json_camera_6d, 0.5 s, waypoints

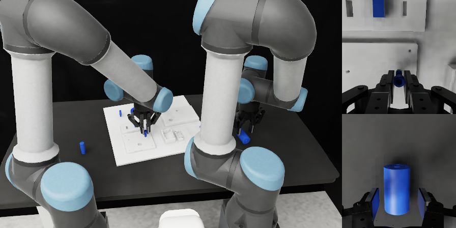R 289 62 1256, 0 82 58, 96 -17 24, 43. L -101 60 1256, 0 82 57, 96 -16 24, 12. Camera 824, 0 -82 -58
{"right": {"position": [0.289, 0.062, 1.256], "rotation": [-0.293, -0.553, 0.780, 0.956, -0.167, 0.241], "gripper": 0.043}, "left": {"position": [-0.101, 0.060, 1.256], "rotation": [-0.290, -0.549, 0.784, 0.957, -0.165, 0.239], "gripper": 0.012}}

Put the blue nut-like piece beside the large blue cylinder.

{"right": {"position": [0.198, 0.006, 1.273], "rotation": [-0.293, -0.553, 0.780, 0.956, -0.168, 0.240], "gripper": 0.030}, "left": {"position": [-0.194, 0.035, 1.233], "rotation": [-0.291, -0.551, 0.783, 0.957, -0.167, 0.238], "gripper": 0.000}}
